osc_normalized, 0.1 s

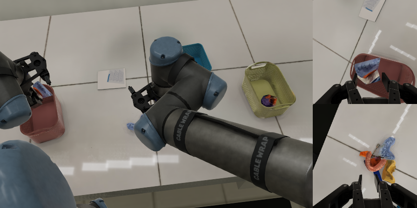R 426 0 103, -1 1 -100, 82 57 0, 33. L 485 428 160, 33 10 -94, -78 -52 -34, 60. Camera 8 -11 855, 53 5 -85, 3 -100 -4

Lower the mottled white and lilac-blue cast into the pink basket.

[0.000, 0.000, 0.000, 0.004, -0.004, -0.003, 0.24, 0.001, 0.001, -0.143, 0.000, 0.000, 0.000, 0.54]
